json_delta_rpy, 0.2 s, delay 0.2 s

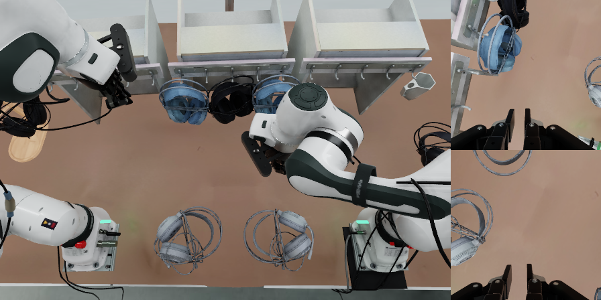R 164 -110 268, -3 7 -100, 88 47 1, 23. L 281 280 448, 9 -15 -99, -96 -28 -5, 17. Camera -92 16 1048, 36 1 -93, 0 -100 -1

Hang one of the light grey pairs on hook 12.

{"right": {"position": {"x": -37.5, "y": 19.0, "z": -38.5}, "rotation": {"roll": 1.4, "pitch": 1.7, "yaw": 11.5}, "grip": 0.25}, "left": {"position": {"x": 0.1, "y": -0.2, "z": 1.6}, "rotation": {"roll": -0.1, "pitch": 0.0, "yaw": -0.1}}}
